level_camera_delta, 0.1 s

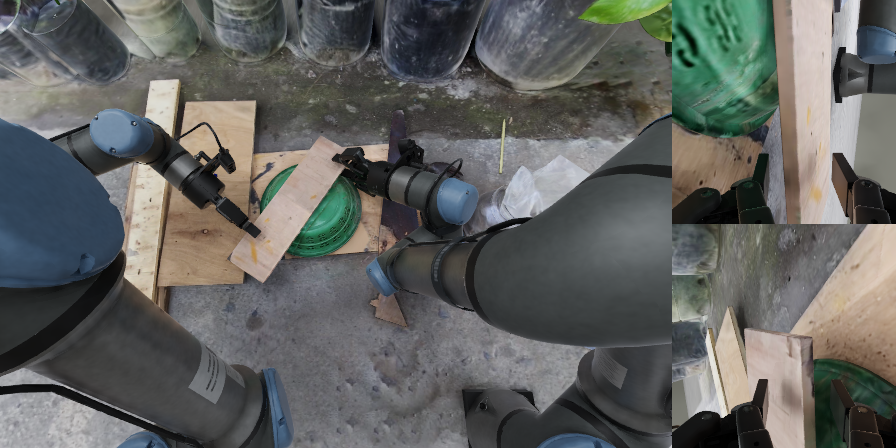R 7 633 356, -68 50 54, 39 86 -32, 45. L -188 629 184, 72 37 -58, 29 -93 -23, 44. Camera 704, -1 95 31, 100 1 0

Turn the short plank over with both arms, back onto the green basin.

R500500500500500500460 L500500500500500500460
